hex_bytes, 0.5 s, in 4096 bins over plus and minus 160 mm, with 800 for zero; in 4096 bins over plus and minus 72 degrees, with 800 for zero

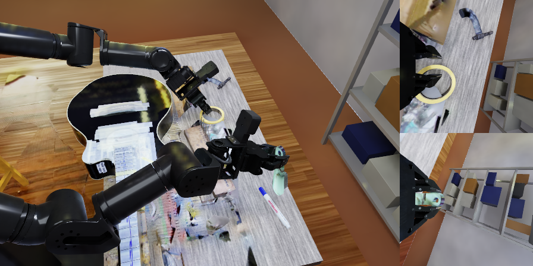R 219 660 519, 87 36 34, 43 -21 -88, 34. L 23 836 903, 44 87 22, 46 -1 -89, 38. Camera 855, 0 74 68, 100 0 0

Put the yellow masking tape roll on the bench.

800800800800800800FFF8088007FD800800800FFF
